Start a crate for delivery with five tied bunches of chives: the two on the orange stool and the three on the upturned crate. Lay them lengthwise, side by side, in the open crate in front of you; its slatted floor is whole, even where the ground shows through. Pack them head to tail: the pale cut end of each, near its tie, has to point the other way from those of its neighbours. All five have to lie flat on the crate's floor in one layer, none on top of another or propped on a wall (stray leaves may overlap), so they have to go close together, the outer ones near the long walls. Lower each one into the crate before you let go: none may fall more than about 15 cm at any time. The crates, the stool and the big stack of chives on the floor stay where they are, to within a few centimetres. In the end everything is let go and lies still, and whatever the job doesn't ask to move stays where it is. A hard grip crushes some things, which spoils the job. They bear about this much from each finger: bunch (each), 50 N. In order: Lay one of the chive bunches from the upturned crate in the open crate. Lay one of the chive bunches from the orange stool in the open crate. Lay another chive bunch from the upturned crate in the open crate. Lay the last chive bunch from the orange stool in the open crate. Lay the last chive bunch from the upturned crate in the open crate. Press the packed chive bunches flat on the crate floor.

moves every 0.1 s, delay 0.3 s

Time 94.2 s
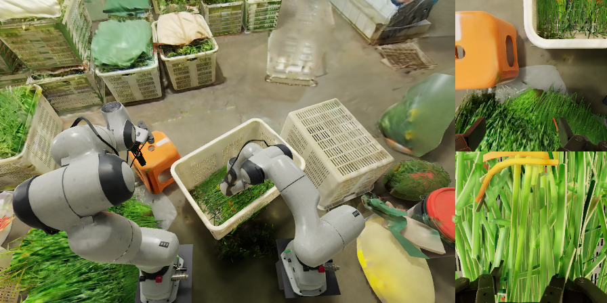C557 R515869412502600497560497420054e542704364 L398746395500600500560501420087e426617295

R506513498 L500502501
R506510499 L500501503
R506508499 L499500503
R507506499 L499500503
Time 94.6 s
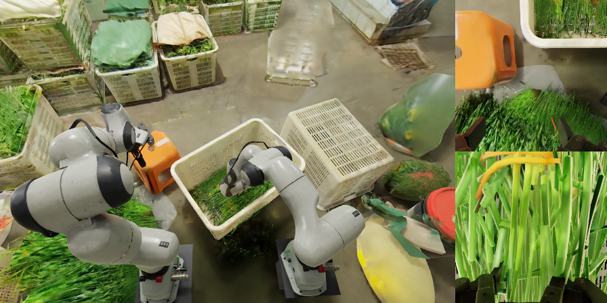C557 R514872412502600498559497420054e542707364 L399747393500600500559500420087e426617294

R507506498 L499501503
R507506498 L500501502
R507506498
R506506499
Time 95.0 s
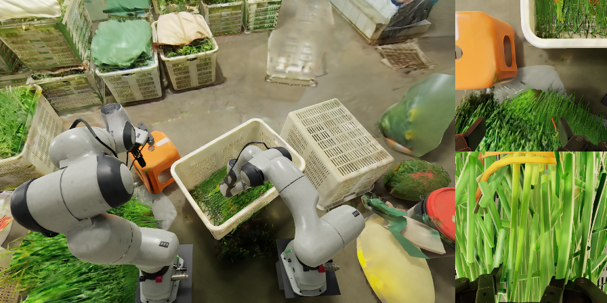C557 R514872412502600498559497420054e542708364 L399747394500600500559500420087e426617294

R506505499
R504503500
R503501501
hold
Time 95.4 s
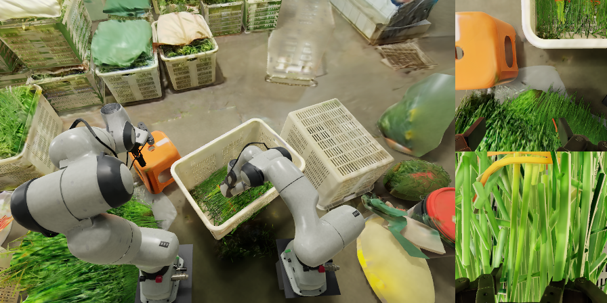C557 R515873411502600497559497419054e543708364 L399747394500600501559501420087e426617294

R499497501
R498496501
R498496500
R498496500
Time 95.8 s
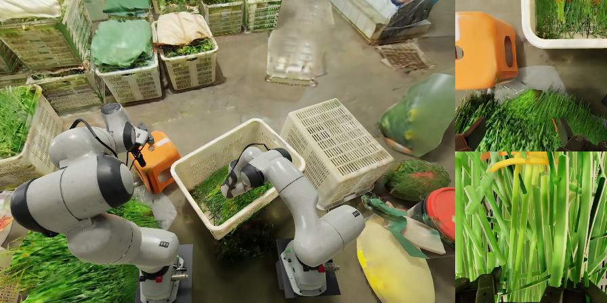C557 R516875411502600498559497420054e543710364 L399747394500600501559501420087e426617294

R498496500
R498496500499500500514
R498496499499500500511
R498496499499500500511
R498496499499500499508
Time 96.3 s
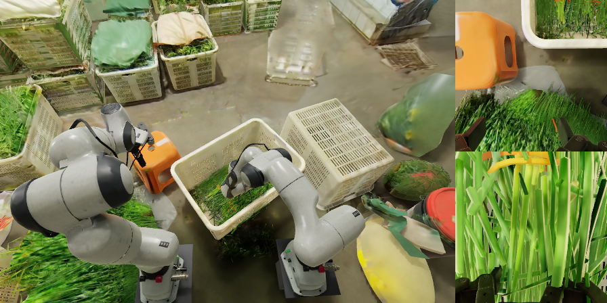C557 R516875412502600498560497420054e543710364 L399747394500600501559501420087e426617294

R499497499
R499498498
hold
hold
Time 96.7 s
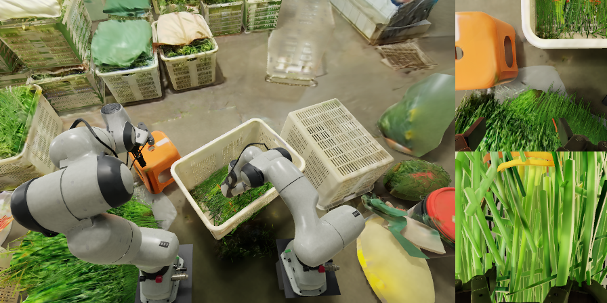C557 R516874412502600498560497420065e543709364 L399747394500600501559501420087e426617294

hold
hold
hold
hold
